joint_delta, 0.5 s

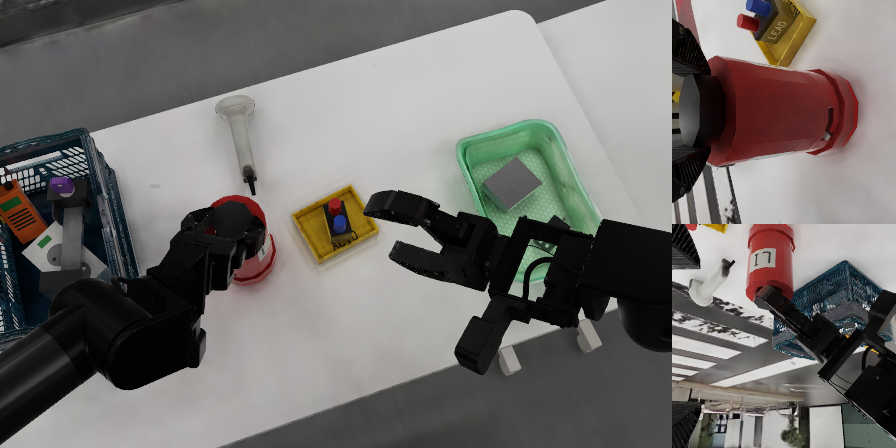R joints -75 -92 104 -134 22 2 -2, 415 -174 327, 66 65 -38, 30 25 92, 101. L joints -71 33 -96 -93 -87 -21 -33, 549 -11 166, 59 -39 -71, 54 84 -1, 58. Camera 129 -21 1166, 34 -12 -93, -34 -94 0

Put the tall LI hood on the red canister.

R500500500500500500500501 L474505474528441478628494
